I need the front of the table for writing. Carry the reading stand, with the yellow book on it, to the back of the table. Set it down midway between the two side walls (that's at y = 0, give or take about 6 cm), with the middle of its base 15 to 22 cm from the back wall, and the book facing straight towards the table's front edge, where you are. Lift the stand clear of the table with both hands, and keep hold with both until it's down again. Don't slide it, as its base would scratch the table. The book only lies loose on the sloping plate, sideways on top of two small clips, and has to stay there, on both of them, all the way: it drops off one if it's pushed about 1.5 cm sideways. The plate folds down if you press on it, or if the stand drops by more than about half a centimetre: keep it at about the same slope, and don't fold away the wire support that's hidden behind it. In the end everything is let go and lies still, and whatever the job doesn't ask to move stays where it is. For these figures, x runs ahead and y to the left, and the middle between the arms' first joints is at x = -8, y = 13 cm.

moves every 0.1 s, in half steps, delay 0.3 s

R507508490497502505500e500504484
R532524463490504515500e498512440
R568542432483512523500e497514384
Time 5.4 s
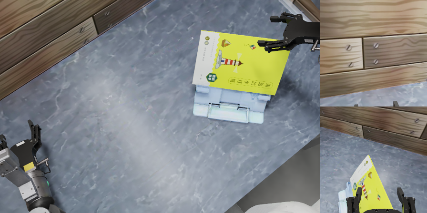C572 R565675357427556539549503587070e632681264 L407706304454526585588500548071e482700181

R602548412481520526500e492502346
R620542401483526523500e487484331
R615528410488528514500e483470350
R582514437493520505500e486472399
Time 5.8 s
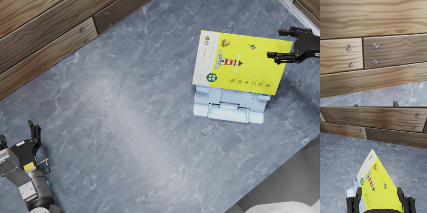C572 R573679348422549539552516584070e631682252 L407706304454526585588500548071e482700181

R539508471496510500500e494484456
R509502491
hold
hold
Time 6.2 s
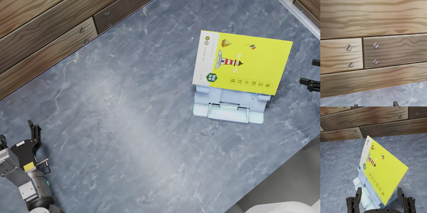C572 R592684333424545547561526574070e629679228 L407706304454526585588500548071e482700181

hold
R498510499499500502500e500496496
R492536498496500507500e501490485
R486572492493500512500e503480474
R484602484489504517500e504472463
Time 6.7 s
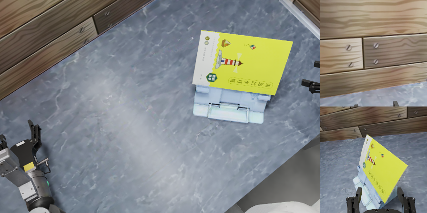C572 R592684333424545547562527574070e629678226 L407706304454526585588500548071e482700181

R487620475484512521500e503466456
R493626467481520522500e501462455
R503620461481524519500e501462460
R508600459483522514500e501468469
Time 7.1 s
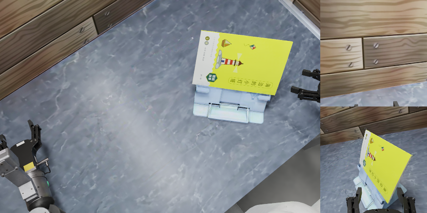C572 R589698332421539548561535571070e629674221 L407706304454526585588500548071e482700181

R507566470489514508500e500480479
R502530483494506503500e500492491
R500508496
hold
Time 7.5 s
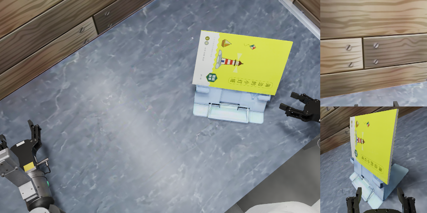C572 R590718326425535556565549558070e630668214 L407706304454526585588500548071e482700181

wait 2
L522502505498506499500
L544506510496512495500
L565508515494518494500
L571508516494520494500
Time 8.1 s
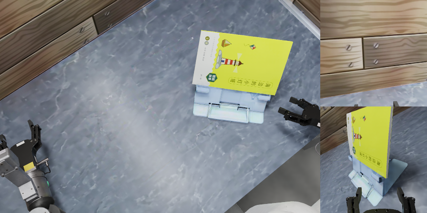C572 R590720325425535557566550556070e630667213 L407706304454526585588500547071e482700181

L575510518494522494500
L575510518494522494500
L574508515494520494500
L574508515495520493500
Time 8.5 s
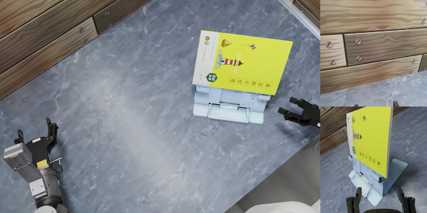C572 R590721325425535557566550556070e630667213 L421708308468532589594498534071e481700179

L576508516495522493500
L574508515494522494500
L574504515494520494500
L573504517494520494500
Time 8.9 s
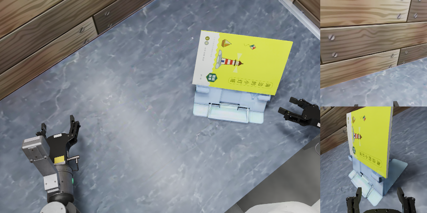C572 R590721325425535557566550556070e630667213 L436710311483537592598494520071e481700178

L575504518496522495500
L575504518496522495500
L573504517494520494500
L573504517495520493500
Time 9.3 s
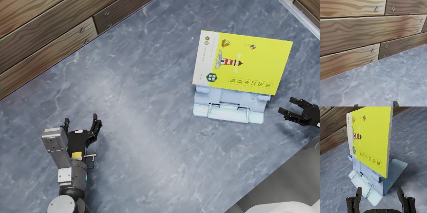C572 R590721325425535557566550556070e630667213 L451712314498541591599491506071e479700179

L575504518495522493500
L575508518494522494500
L575506518494522494500
L573506517495520493500
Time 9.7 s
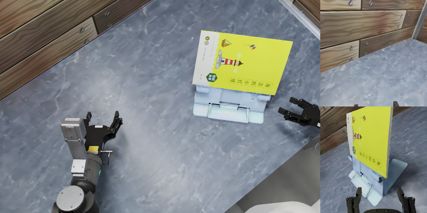C572 R590721325425535557566550556070e630667213 L466713317513544589599486492071e477700181

L572508518495520493500
L575510518494522494500
L575508518494522494500
L572506518494520494500
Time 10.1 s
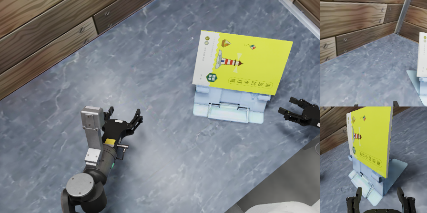C572 R590721325425535557566550556070e630667213 L481715320528547584596481479071e475699186

L574508519494520494500
L574508519495520493500
L574510519495522493500
L572510518494522494500
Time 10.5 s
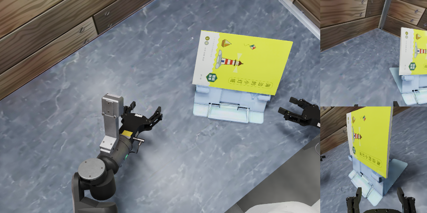C572 R590721325425535557566550556070e630667213 L494716323540549577592477467071e474699192

L567508518494520494500
L543504512497512496500
L535506512496510498500
L537506511496510498500
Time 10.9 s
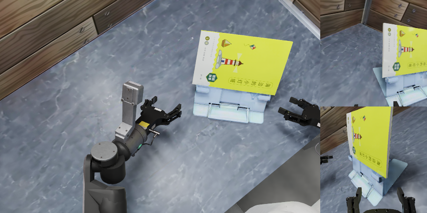C572 R590721325425535557566550556070e630667213 L510718327555550567584470454071e474698201

L537504511497510496500e487488529
L529504509497510496500e485488524
L519508508497508501500
L512502507
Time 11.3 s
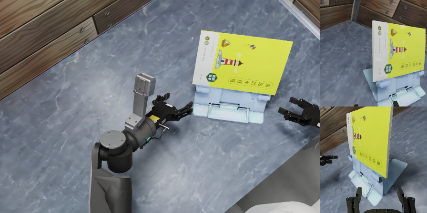C572 R590721325425535557566550556070e630667213 L518719329561549562579467449071e474696207

L512502504
L512502504500504500500
L516502504498506499500e488492514
L515502506e485490515
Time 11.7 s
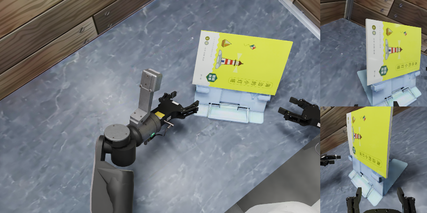C572 R590721325425535557566550556070e630667213 L520720330563550560578466447071e472695210

L511504506500504500500
L508504502
L504502502
hold
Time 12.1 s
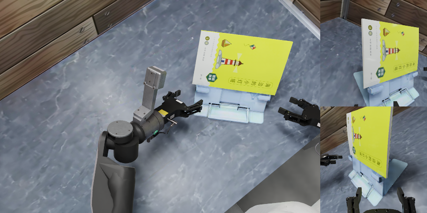C572 R590721325425535557566550556070e630667213 L523720331565550557576465445071e471694212

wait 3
R492506502 L506504506
R483514507 L510506510
R484510505 L510506507
R483510507 L509506509
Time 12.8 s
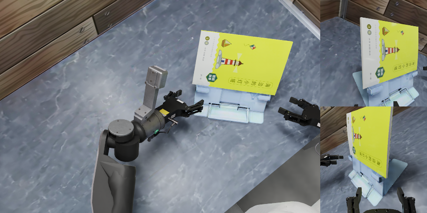C572 R590721325425535557566550556070e629667213 L524721331566550557575465444071e471694213

R479514509 L512510511
R476514510e506506515 L514510512e493492517
R485508508e509500512 L509508509e489490512
R484508509 L505510507
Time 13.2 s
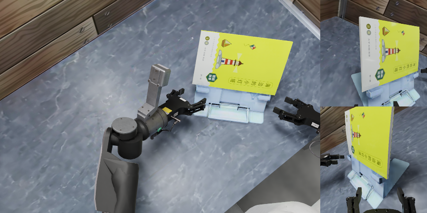C572 R586724326426535557566551555070e629669215 L527722333566550557575465444071e472693215

R482510513 L509512509
R475510516 L516512513
R482506513 L510510510
R482506513 L510510510e494490515
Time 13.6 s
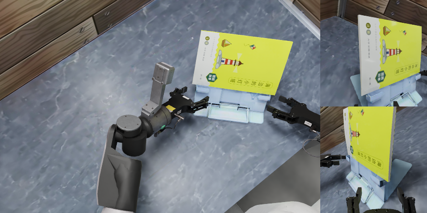C572 R583726328426535557566551555070e629670217 L529724335566550557575465444071e472692217

R481510515 L509512512e493488517
R476510514 L509514512
R482506513 L509510509
R483504511 L511506508
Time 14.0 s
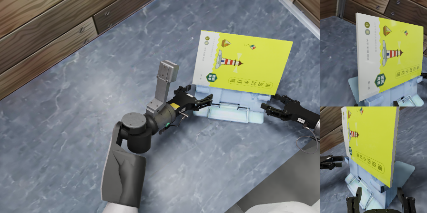C572 R580727331426535557566551555070e629673218 L531726337566549557575465444071e473691219

R484506512 L509508509
R484506512 L509508509e494490515
R488504509 L505506507e488488514
R493502505501498498460 L498506504499502502460
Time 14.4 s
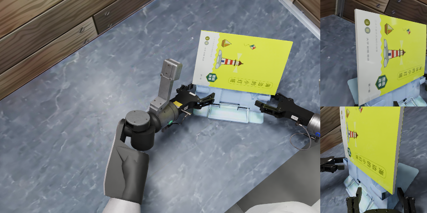C572 R576729333426535557566551555070e628675221 L534728339566550557575465444071e473690222

R497502501501498498460 L496504500499500502460
R500500500501498498460 L496502500499500502460
R500500500500500500461 L498502499500500500460
R499500502500500500462 L498502499500500500460
